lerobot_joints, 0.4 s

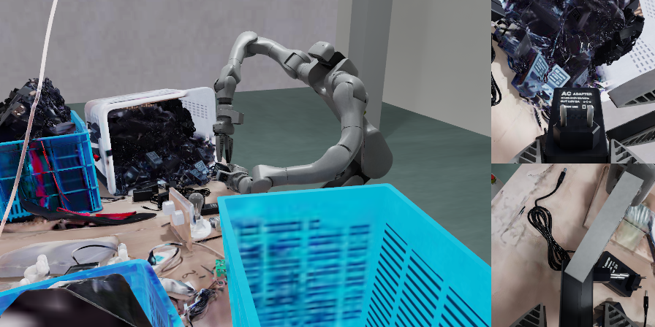R joints 85 -60 -148 -132 31 -14 35, 432 -83 187, 17 42 -89, 82 44 36, 46. L joints 25 41 33 -81 -72 62 -53, 433 -29 143, -3 -99 -17, -36 -14 92, 52. Camera 976 1688 843, -32 -88 -34, -94 34 0
{"right_j1.pos": 85.3, "right_j2.pos": -59.7, "right_j3.pos": -148.2, "right_j4.pos": -131.9, "right_j5.pos": 30.9, "right_j6.pos": -14.5, "right_j7.pos": 34.6, "right_grip.pos": 38, "left_j1.pos": 24.7, "left_j2.pos": 41.0, "left_j3.pos": 33.5, "left_j4.pos": -81.0, "left_j5.pos": -72.4, "left_j6.pos": 61.9, "left_j7.pos": -52.6, "left_grip.pos": 44}

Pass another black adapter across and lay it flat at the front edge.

{"right_j1.pos": 85.5, "right_j2.pos": -49.8, "right_j3.pos": -142.9, "right_j4.pos": -128.3, "right_j5.pos": 33.0, "right_j6.pos": -17.5, "right_j7.pos": 39.4, "right_grip.pos": 52, "left_j1.pos": 42.9, "left_j2.pos": 45.5, "left_j3.pos": 19.3, "left_j4.pos": -108.0, "left_j5.pos": -85.8, "left_j6.pos": 58.0, "left_j7.pos": -20.6, "left_grip.pos": 9}
